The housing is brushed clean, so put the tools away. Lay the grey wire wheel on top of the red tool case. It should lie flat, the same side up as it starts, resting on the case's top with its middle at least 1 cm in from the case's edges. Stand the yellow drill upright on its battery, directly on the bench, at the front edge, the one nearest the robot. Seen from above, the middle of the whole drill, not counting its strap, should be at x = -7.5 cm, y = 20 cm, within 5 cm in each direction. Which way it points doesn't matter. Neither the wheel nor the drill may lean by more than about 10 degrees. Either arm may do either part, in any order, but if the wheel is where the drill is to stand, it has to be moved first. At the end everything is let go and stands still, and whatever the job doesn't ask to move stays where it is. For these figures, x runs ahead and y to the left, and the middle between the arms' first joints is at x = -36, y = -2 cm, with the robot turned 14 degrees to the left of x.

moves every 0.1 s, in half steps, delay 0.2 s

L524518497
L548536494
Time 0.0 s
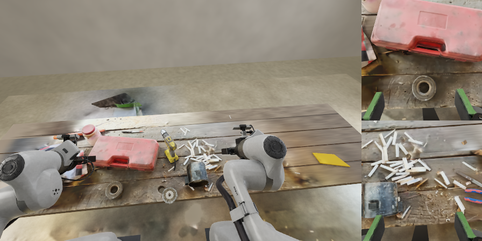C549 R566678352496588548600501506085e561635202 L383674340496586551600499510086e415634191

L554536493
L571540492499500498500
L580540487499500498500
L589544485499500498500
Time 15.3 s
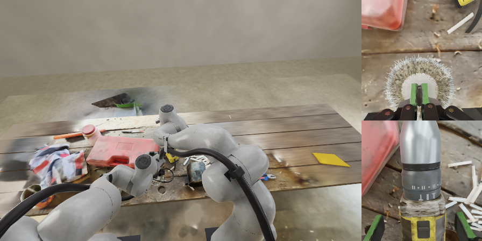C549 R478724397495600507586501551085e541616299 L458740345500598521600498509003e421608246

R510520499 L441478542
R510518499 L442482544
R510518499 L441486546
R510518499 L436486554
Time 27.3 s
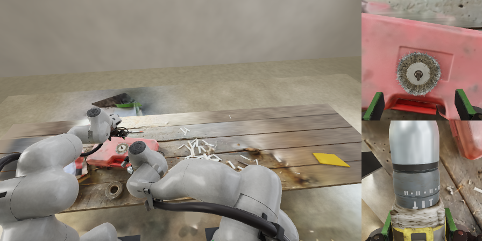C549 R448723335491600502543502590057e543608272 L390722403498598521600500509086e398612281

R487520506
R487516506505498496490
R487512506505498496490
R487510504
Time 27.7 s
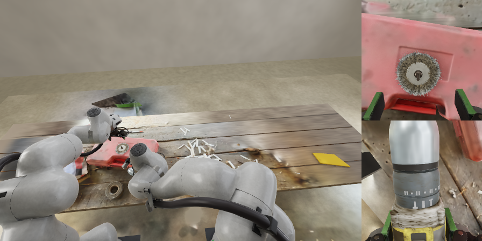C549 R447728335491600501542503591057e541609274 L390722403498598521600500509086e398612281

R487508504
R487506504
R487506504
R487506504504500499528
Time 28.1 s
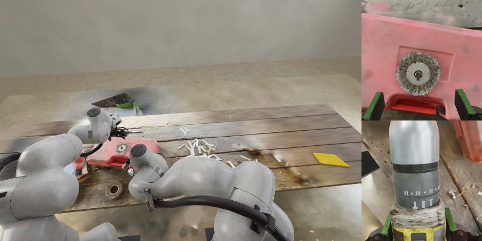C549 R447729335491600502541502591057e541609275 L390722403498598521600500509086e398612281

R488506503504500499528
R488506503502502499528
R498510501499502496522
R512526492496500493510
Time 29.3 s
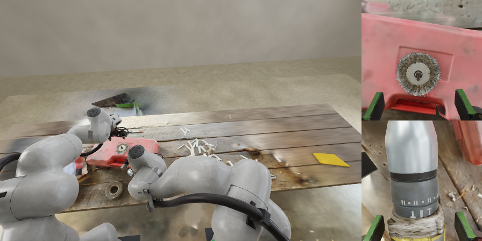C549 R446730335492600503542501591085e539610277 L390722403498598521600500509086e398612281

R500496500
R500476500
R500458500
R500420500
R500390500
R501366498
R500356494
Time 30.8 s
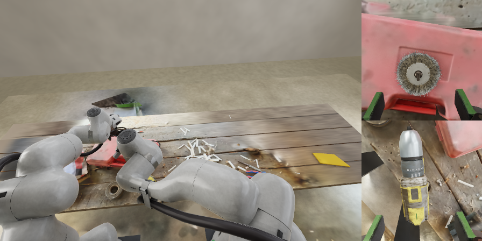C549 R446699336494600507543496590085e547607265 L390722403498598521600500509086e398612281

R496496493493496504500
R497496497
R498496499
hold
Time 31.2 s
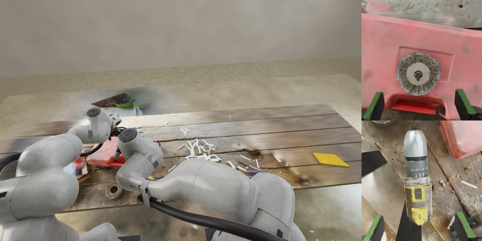C549 R446699335493600504542500591085e547607265 L390722403498598521600500509086e398612281

hold
hold
hold
hold
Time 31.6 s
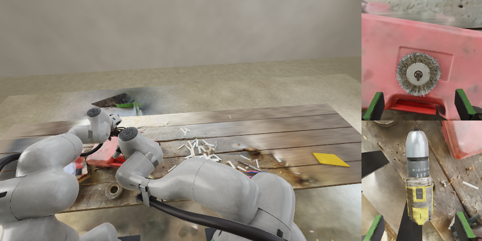C549 R446699335492600503542501591085e547607265 L390722403498598521600500509086e398612281

hold
hold
hold
hold
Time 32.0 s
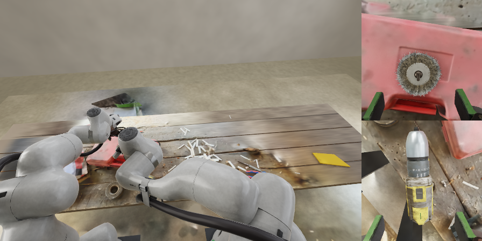C549 R446699335492600503542501591085e547607265 L390722403498598521600500509086e398612281

hold
hold
hold
hold
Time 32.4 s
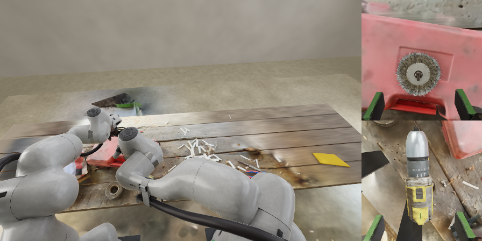C549 R446699335492600503542501591085e547607265 L390722403498598521600500509086e398612281

hold
hold
hold
hold
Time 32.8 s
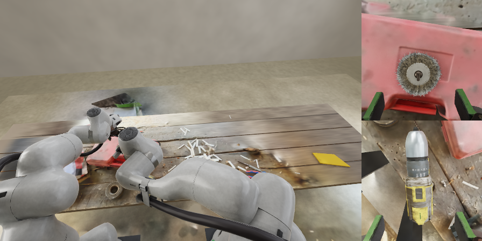C549 R446699335492600503542501591085e547607265 L390722403498598521600500509086e398612281

done
